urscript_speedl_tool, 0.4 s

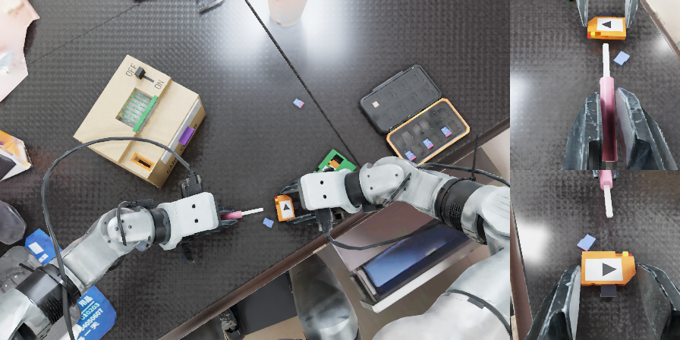R 47 699 86, -80 58 -15, -17 1 98, 39. L -49 685 69, 79 58 17, 21 -1 -98, 10. Camera 720, -1 98 20, 100 1 0

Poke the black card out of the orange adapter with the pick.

speedl(in_tool([0.043, 0.009, -0.019, -0.15, 0.00, 0.12]), a=5) # right
rq_move(255) # right
speedl(in_tool([-0.020, -0.021, -0.016, 1.03, 0.00, -0.73]), a=5) # left
rq_move(255) # left
